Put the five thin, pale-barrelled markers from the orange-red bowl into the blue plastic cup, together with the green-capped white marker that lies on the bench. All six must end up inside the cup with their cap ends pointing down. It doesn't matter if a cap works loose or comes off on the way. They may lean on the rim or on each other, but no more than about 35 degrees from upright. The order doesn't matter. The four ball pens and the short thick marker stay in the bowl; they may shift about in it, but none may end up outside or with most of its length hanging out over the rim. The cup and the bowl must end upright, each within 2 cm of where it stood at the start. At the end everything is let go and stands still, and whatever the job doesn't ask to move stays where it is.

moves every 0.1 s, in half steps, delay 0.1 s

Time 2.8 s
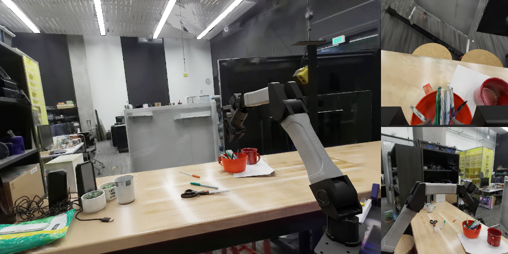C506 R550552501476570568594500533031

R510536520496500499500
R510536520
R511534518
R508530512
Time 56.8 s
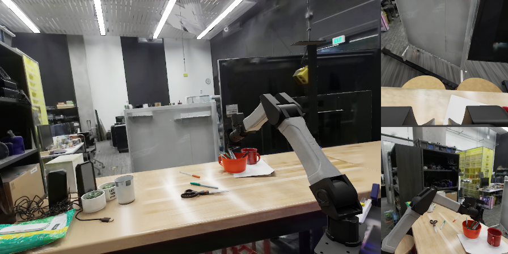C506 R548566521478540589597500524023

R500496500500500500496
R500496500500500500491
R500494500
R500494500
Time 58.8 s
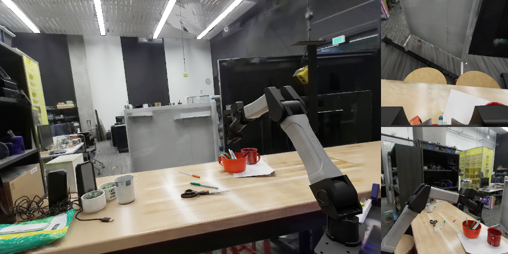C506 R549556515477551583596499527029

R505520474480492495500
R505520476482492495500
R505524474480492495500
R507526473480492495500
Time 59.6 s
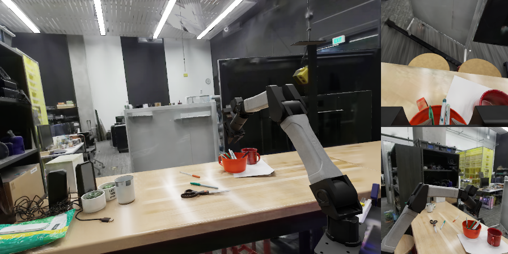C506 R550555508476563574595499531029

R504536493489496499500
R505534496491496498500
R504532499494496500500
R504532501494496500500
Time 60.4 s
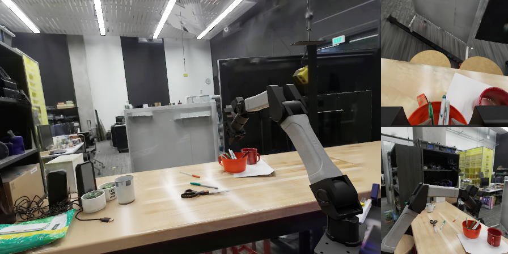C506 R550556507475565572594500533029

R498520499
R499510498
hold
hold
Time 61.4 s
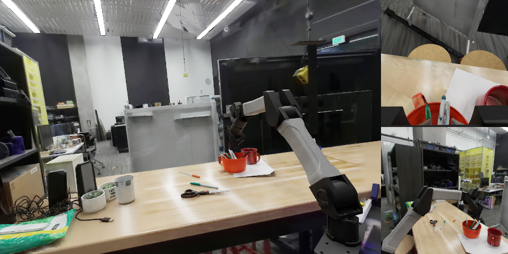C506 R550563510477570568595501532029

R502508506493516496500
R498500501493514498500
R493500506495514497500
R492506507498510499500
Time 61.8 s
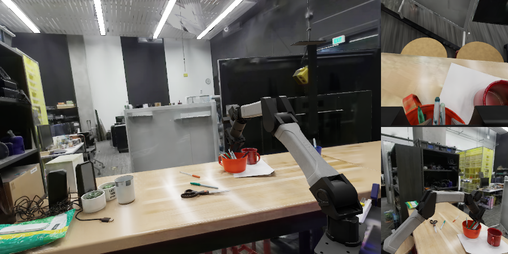C506 R552567511482574565597500526029

R491516498498508499500
R491520492498506501500
R492520494
R490504501
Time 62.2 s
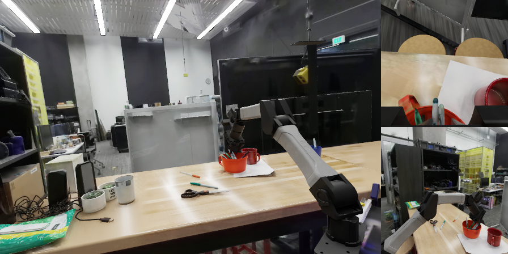C506 R552572511484577562597500524029

R488482510509504502500
R488472516513504502500
R487476514513504502500
R489480512511504503500
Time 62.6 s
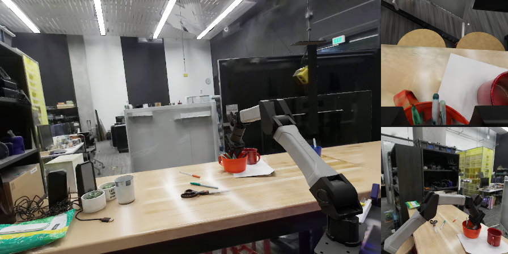C506 R552575510485578561597501524029

R488478508511504501500
R488470510513504502500
R489464512513504502500
R489460512513504502500
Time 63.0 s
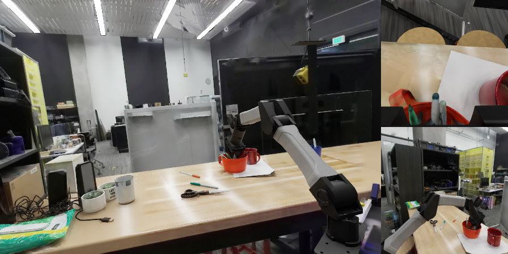C506 R552579509485579560597500524029

R487450514513504502500
R487450514513504502500
R487450514513504502500
R487450514513504502500
R487452514513504502500
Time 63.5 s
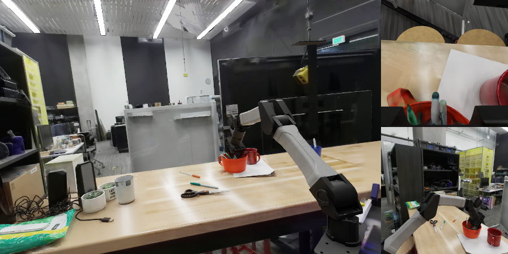C506 R552579509485579560597500523029

R489456512513502502500
R495462510511502503500
R500474506507500502500
R503492503
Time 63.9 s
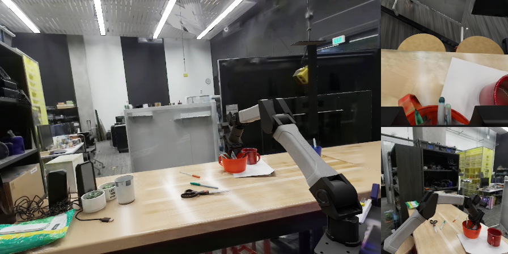C506 R550573511485575565597500522029

R506512498
R505518496
R503520495
R501518496
R501518496
R501518496
R501518496
R501518496
R501516496
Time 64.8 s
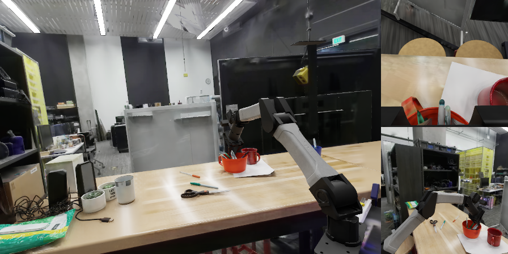C506 R550571511485573566598500522029

R501516496
R501514498
R500510500
R500508500
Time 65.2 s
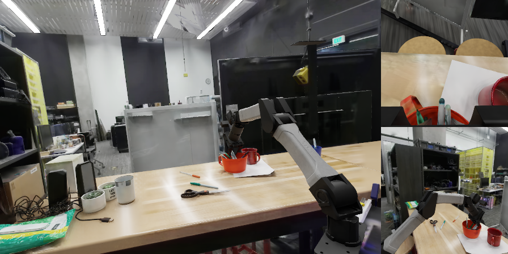C506 R550573511485574565598500522029

hold
R501496502
R501492502
R501492502
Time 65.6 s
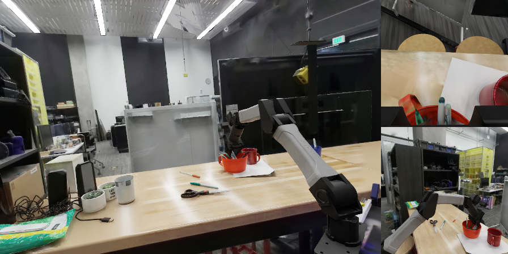C506 R550574511485575564598500522029

R499496502
R499502502
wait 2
R501502502502500499495
R501502502502500499495
R501502502502500499489
R500502500502500499489
R500498500500500500490
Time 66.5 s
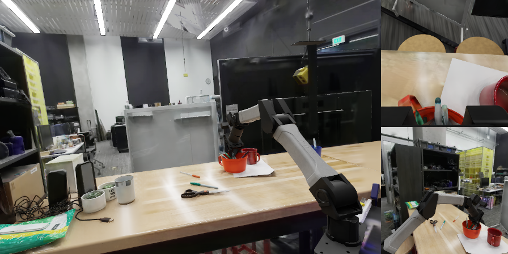C506 R550575511485575565597500522018

R501498498500500500492
R501498498500500500495
R501498498500500500495
R499478498507500502505
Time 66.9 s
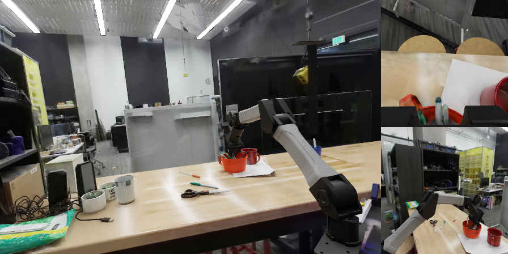C506 R550575511485574565597500522016

R500458500516500504500
R499438504524500505500
R498418513531500508500
R493394527543500511500
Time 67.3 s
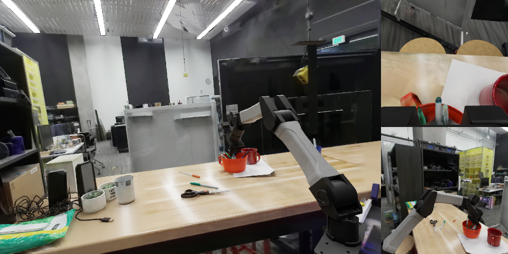C506 R550574510484572568597500523016

R491370542551500512500
R491334540558500512500
R492352536549500511500
R493338527547500511500
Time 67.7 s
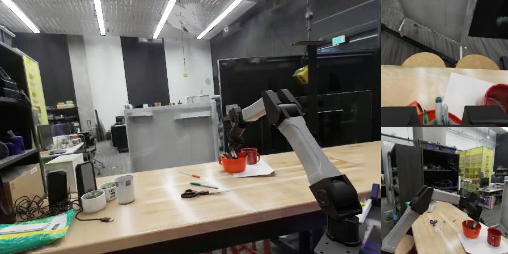C506 R550566512482562576597500523016

R497344518543502511500
R498350509538502508500
R499386504527502507500
R503418503520502505500
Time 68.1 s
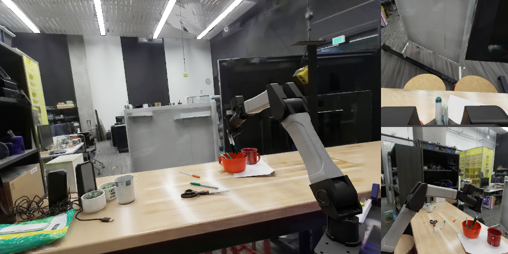C506 R549546515480545587597500523016

R503446503513502502500
R501458504509500504500
R501460502509500502500
R501460502509500502500
R499460502509500502500
R501462502509500502500
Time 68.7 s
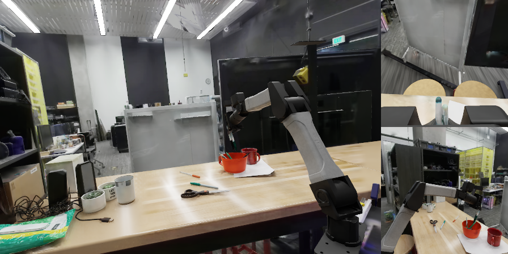C506 R549542515480542589597500522016

R501464502509500502500
R501472502507500502500
R501482502
R499496502
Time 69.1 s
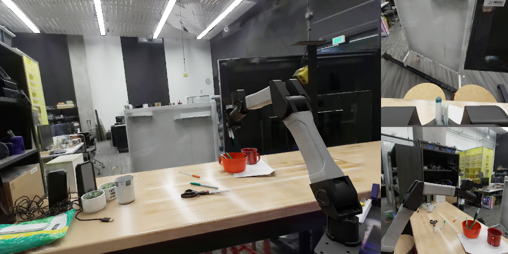C506 R549537515479538590597500523016

R498508501
R500512500
R500512500
R500512500
R498512501
R498512501
R500512500
R500512500
R500510500
R529508506499506502500
R560506512501510504500
R580504516502512506500
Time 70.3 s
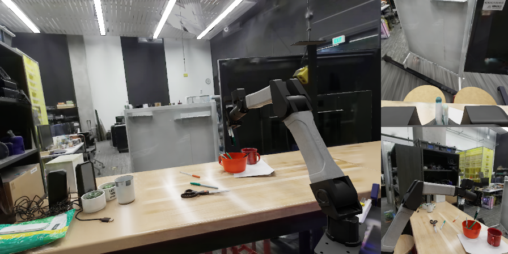C506 R550536516479537591598500522016

R599502519504516507500
R600498515505516509500
R593494511505512511500
R559490504505506511500
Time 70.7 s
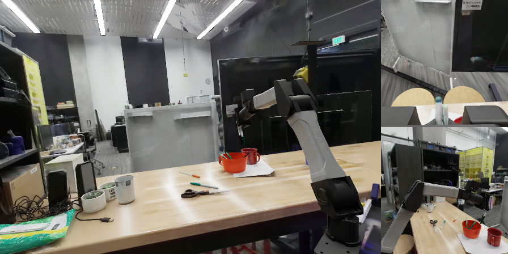C506 R566537519488535593599501513016

R558482500507506510500
R562480499509508510500
R576478497510508512500
R566474498511508509500
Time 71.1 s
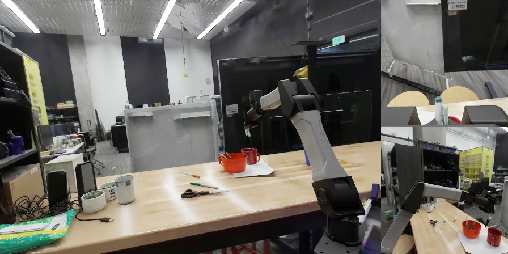C506 R576538520491534594600504508016

R571470494511508509500
R571468492513508509500
R574470489513508511500
R562472490511508509500
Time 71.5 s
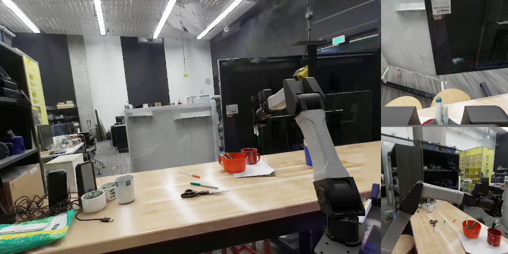C506 R587537521495531595600506503016

R568474489511508509500
R569472486511508509500
R576474482511508509500
R562474484510506507500
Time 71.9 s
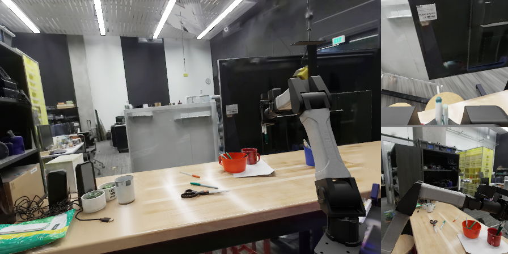C506 R600535520501527596599510497016

R565474481510508507500
R564474477512508507500
R572474475512508507500
R560474478510506505500
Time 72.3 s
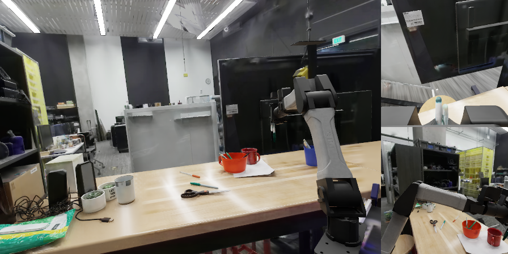C506 R612534518506524597599512491016

R564472475512508505500
R564472471512508507500
R570472467512508507500
R559474473512506505500
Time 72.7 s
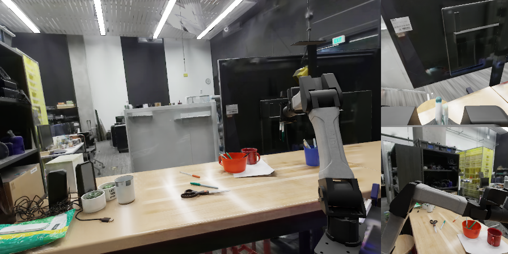C506 R622533515510522597598513487016

R562474470512506505500
R561476466512506505500
R568474462512508505500
R553474468511506503500
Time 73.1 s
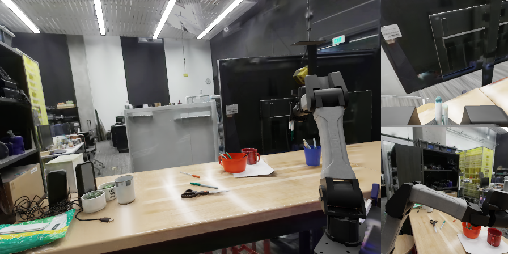C506 R633532512515518597597516482016

R556474463511506503500
R555474459511506503500
R563474453514508504500
R553476462511506503500
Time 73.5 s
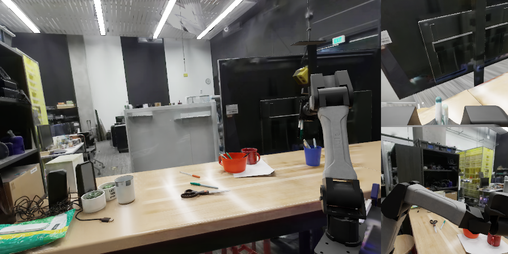C506 R645531506521515597596517477016

R555486459511506503500
R552494458511506503500
R546502458511504503500
R538528464509504502500
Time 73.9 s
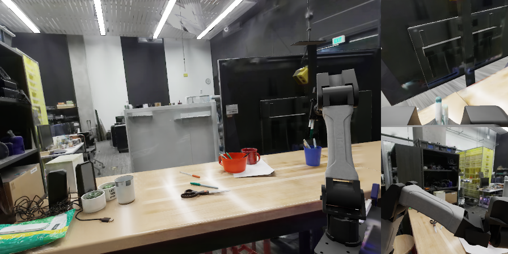C506 R655530501526511596594519473016

R522546477509502502500
R505538488508498500500
R498550499506496500500
R501562502506498500500
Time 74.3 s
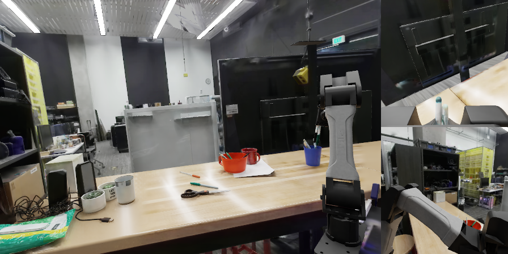C506 R660537496529510595593520470016

R502564501
R502586501
R502586501
R502578501
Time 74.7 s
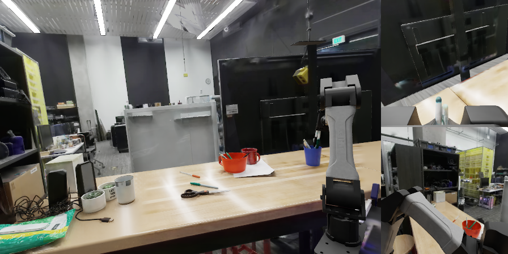C506 R660544496529507596594519471016

R502566499
R502556499
R500548500
R499544498
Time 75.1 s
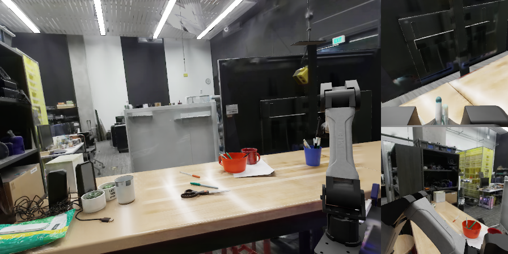C506 R660551497529507596594519471016

R499548498
R499550496
R499552496497498505500
R499552496498498507500
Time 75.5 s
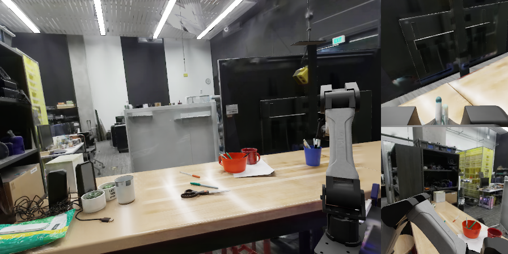C506 R661553497529505596594519471016

R499548496498498507500
R498542494498498507500
R498536494497500505500
R498532494497500505500
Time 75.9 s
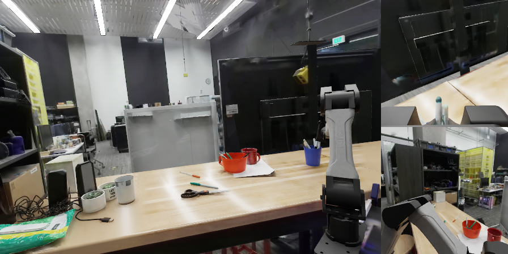C506 R660556497528505596594519471016

R498532494495500506500
R498534494495500506500
R498534494495500506500
R501526496495500506500
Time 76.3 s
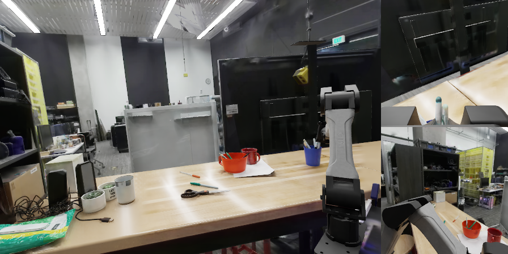C506 R660557497528506596594519471016

R501512498
hold
R502496499
R502496499
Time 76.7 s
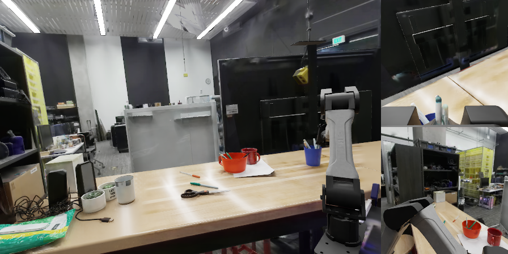C506 R660560496528508596593521471016

R502496499
R502494499
R502496499
R500496500
R500496500
R500496500
R500496500
R500496500500500500514
R500494500502500499509
R500494500502500499506
R500494500502500499495
R500494500502500499505
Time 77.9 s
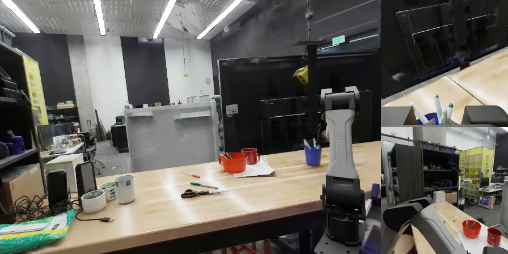C506 R660561496528508596593521471019

R500494500
R500494500
R500494500
R490462486
R481430470500498500500
